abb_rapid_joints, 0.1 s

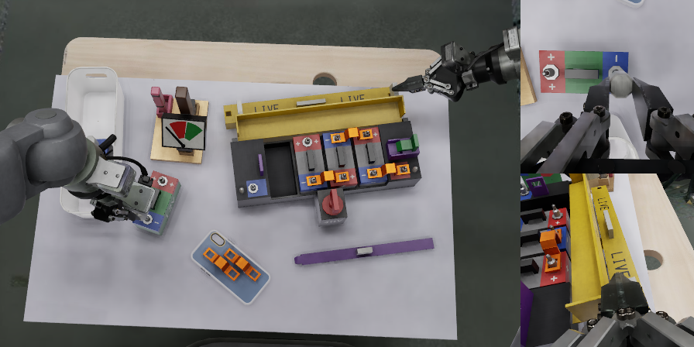R joints -164 -57 87 28 86 30 -84, 586 -190 103, -6 85 -52, 100 7 -1, 0. L joints 107 35 -49 -114 -36 5 46, 332 262 120, -8 -24 -97, -96 28 1, 19. Camera 108 43 1230, 26 1 -97, 4 -100 0
T_ROB_R: MoveAbsJ [-163.6,-57.0,87.3,28.0,86.4,30.5,-84.1], vmax, fine, tool0;
T_ROB_R: g_MoveTo 0.0;
T_ROB_L: MoveAbsJ [107.3,34.7,-48.6,-113.8,-36.3,4.8,45.9], vmax, fine, tool0;
T_ROB_L: g_MoveTo 19.3;

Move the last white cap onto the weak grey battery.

T_ROB_L: MoveAbsJ [103.1,31.8,-46.8,-111.4,-37.7,5.5,49.0], vmax, fine, tool0;
T_ROB_L: g_MoveTo 0.0;
